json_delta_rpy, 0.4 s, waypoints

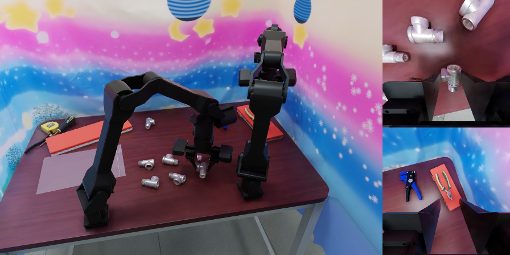R 278 -377 201, 42 -23 -88, -35 -93 7, 37. L 110 -104 30, -1 2 -100, -41 -91 -1, 31. Camera -549 80 676, 80 -18 -58, -22 -98 0

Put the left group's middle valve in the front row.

{"right": {"position": {"x": -0.5, "y": -0.1, "z": 0.3}, "rotation": {"roll": 0.0, "pitch": -0.2, "yaw": -0.2}, "grip": 0.45}, "left": {"position": {"x": 0.0, "y": 0.1, "z": -8.4}, "rotation": {"roll": 0.0, "pitch": 0.1, "yaw": -0.1}, "grip": 0.00}}
